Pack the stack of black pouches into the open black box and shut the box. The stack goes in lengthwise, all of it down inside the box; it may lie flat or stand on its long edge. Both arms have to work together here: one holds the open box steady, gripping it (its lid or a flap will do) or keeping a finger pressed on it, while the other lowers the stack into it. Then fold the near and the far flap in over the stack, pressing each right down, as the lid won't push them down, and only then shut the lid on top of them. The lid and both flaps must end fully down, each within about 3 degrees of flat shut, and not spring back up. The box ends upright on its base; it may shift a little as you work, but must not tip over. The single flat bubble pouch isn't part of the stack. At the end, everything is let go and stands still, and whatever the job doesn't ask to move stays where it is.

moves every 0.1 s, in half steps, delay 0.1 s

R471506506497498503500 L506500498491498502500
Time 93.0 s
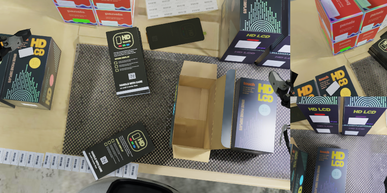C578 R573653296503558581600500496121e604657188 L429652324545526586589497454120e418677207

R442514513493496504500 L512500495481494506500
R429514516491492505500e502486557 L518490493482496507500
R429512519491492505500e503480558 L519488494485496507500
R434512518491494502500 L517492496482494507500e450486525
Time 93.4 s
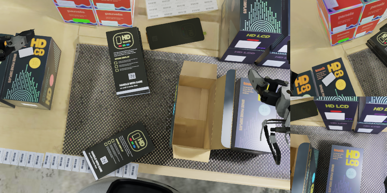C578 R559657299498564577600503500121e602657198 L431652323539541583592494460120e414676212

R431512518491494505500 L519492494482496507500e434480525
R428512518492494507500 L516496491481496509500
R428514518491494505500e486486557 L518496493481496509500
R429514516491492505500e489480555 L517490496482496507500e449472542
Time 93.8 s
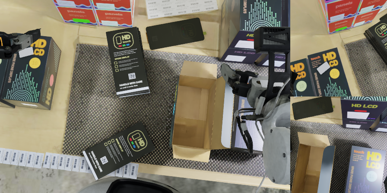C578 R547660302493568573600507503121e599656207 L433653321533554577593494464120e405672217

R434512518493494504500 L517490496482496507500e409452539
R431516518491494505500 L515496493481496509500
R429518516491492505500 L513498494482496510500
R434520518491494505500e473488545 L512498495482494510500e398402544
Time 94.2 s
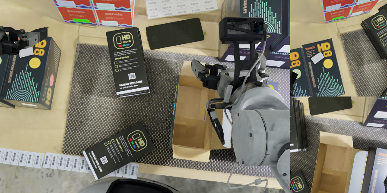C578 R534663306488572569599510507121e594655217 L437651320528565571595492469120e390661226

R432524516490494504500e473486545 L513498494479494510500e407388549
R438524517491494502500 L509498495481494511500
R436528518493494504500 L510496496481494511500
R436534518493492504500 L512496495481496509500e463396548
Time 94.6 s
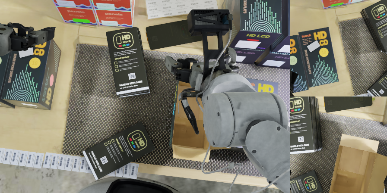C578 R521668309483575563599514510121e587654225 L440652318522576561596493474120e377642235

R439536516491492502500 L506494498482494510500
R442540516490494504500e467498526 L507494499482494510500
R441542517491494502500e466498525 L513492497481494509500
R446540517493494501500 L509492498482494507500
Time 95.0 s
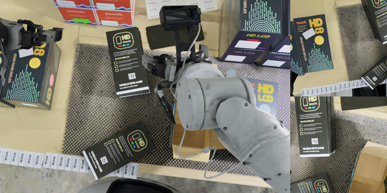C578 R508677313478579557598516514121e578656230 L443652316515586548598495479120e373623244

R442540516493492504500 L507490499484494509500
R443542517493492504500 L509492498481492509500e513418534
R448542513491494502500 L509490498484494509500
R466528506493496501500 L504490505492496507500
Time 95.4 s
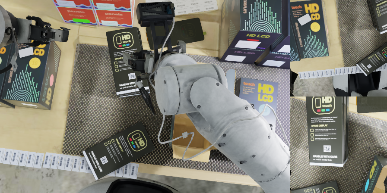C578 R498684316474581552596519518121e570657233 L445651314508592537599497484120e375610250

R471522506496498501500 L506494500493496504500
R473520508496498501500 L506496498491496502500
R470522505496496501500 L507496499493498504500
R477518504 L506496500493498504500
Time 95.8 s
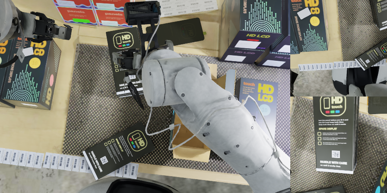C578 R493687318473582550596520519121e566657234 L446651314506594533599498486120e377604253

R481514503496498501500e491494508 L504498499494498502500
R486512502e494492508
R490506506 L502498499496498501500
R488508505500498500500 L504498499e508472503
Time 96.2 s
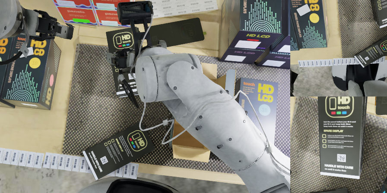C578 R490690318472583548596521520121e564656235 L447651313505596529599499487120e379600254

R487508503 L503498500497498503500e508470503
R489508502498498501500 L500498500497498503500
R490506501
R496504501
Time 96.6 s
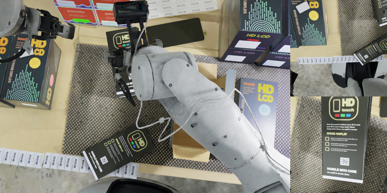C578 R488691319471583548595521521121e562656236 L447650314504596528599500488120e380597254

Le503486500
Le503486500
hold
hold
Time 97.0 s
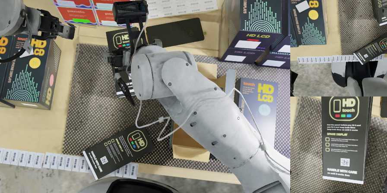C578 R488691319471583548595521521121e562656236 L447650314503596528599500488120e380596254

hold
hold
hold
hold
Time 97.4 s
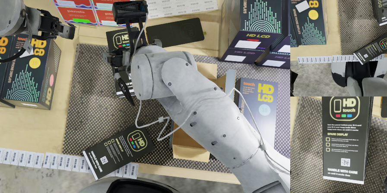C578 R488691319471583548595521521121e562657236 L447650313504596527599500488120e380596254

hold
hold
R501526483501500489483
R504552468503502479483
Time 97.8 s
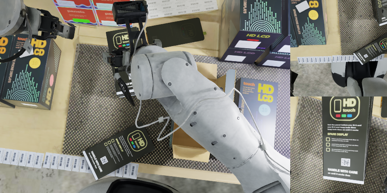C578 R488692319473583549596519520116e562657235 L447650313504596527599500488120e380595254

R501556462503500479489
R501550470503498482500
R503546479503500485500
R501542480501500489500
